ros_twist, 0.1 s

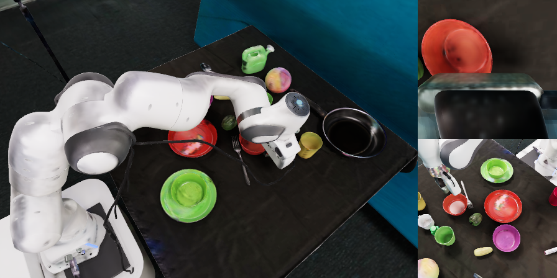R 644 -163 92, -1 18 -98, -5 -98 -18, 41. Camera 230 -435 860, 31 44 -84, 82 -57 0

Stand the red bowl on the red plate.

twist: {linear: {x: 0.029, y: -0.008, z: -0.001}, angular: {x: 0.06, y: -0.01, z: 0.02}}
gripper: {position: 0.042}
